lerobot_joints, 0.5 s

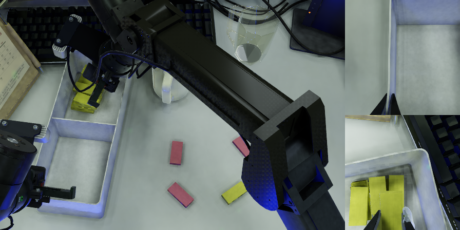R joints 39 145 138 -50 -10 -30, 461 102 72, 27 45 -85, 93 -34 11, 19. L joints -32 66 33 -21 -16 -19, 260 189 60, 56 -8 -83, -14 -99 0, 2. Camera -5 -5 711, 51 -4 -86, -1 -100 4
{"right_j1.pos": 38.6, "right_j2.pos": 145.4, "right_j3.pos": 137.9, "right_j4.pos": -50.2, "right_j5.pos": -9.8, "right_j6.pos": -30.0, "right_grip.pos": 21, "left_j1.pos": -32.3, "left_j2.pos": 66.4, "left_j3.pos": 32.7, "left_j4.pos": -21.3, "left_j5.pos": -15.6, "left_j6.pos": -19.4, "left_grip.pos": 2}

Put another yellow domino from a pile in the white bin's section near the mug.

{"right_j1.pos": 38.9, "right_j2.pos": 146.9, "right_j3.pos": 137.5, "right_j4.pos": -45.8, "right_j5.pos": -9.8, "right_j6.pos": -28.9, "right_grip.pos": 8, "left_j1.pos": -32.3, "left_j2.pos": 66.4, "left_j3.pos": 32.7, "left_j4.pos": -21.3, "left_j5.pos": -15.6, "left_j6.pos": -19.4, "left_grip.pos": 0}
